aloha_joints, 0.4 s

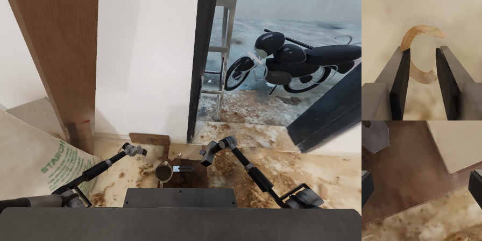R joints 119 -78 -125 -71 34 78 -39, 506 -162 140, 12 23 -97, 91 -42 1, 60. L joints -102 -82 129 -57 -8 49 -26, 597 345 9, 25 -3 -97, -15 -99 0, 15. Torso joints 91. Base. Camera 145 1 1020, 63 0 -77, 0 -100 0
[-1.784, -1.432, 2.259, -0.997, -0.141, 0.858, -0.457, 0.19, 2.074, -1.366, -2.178, -1.239, 0.590, 1.354, -0.672, 0.73, 0.091, 0.000, 0.000, 0.000]

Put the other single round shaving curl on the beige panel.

[-1.776, -1.418, 2.260, -1.064, -0.142, 0.901, -0.462, 0.00, 2.074, -1.366, -2.178, -1.239, 0.590, 1.354, -0.672, 0.73, 0.091, 0.000, 0.000, 0.000]
